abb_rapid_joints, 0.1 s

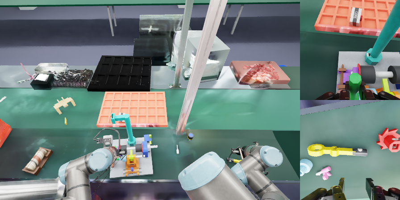R joints 32 -107 150 -154 -69 -48, 376 -474 97, 48 -8 -87, 11 99 -3, 43. L joints 23 -138 152 -113 -61 -253, 319 223 136, 50 5 -87, 15 -99 2, 20. Camera -59 10 974, 68 4 -73, 5 -100 0
T_ROB_R: MoveAbsJ [32.3,-106.7,150.1,-153.7,-68.9,-48.0], vmax, fine, tool0;
T_ROB_R: g_MoveTo 42.5;
T_ROB_L: MoveAbsJ [23.3,-137.8,151.9,-113.4,-61.5,-253.2], vmax, fine, tool0;
T_ROB_L: g_MoveTo 20.1;

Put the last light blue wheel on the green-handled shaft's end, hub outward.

T_ROB_R: MoveAbsJ [29.3,-103.8,149.1,-155.2,-67.5,-49.8], vmax, fine, tool0;
T_ROB_R: g_MoveTo 42.1;
T_ROB_L: g_MoveTo 0.0;
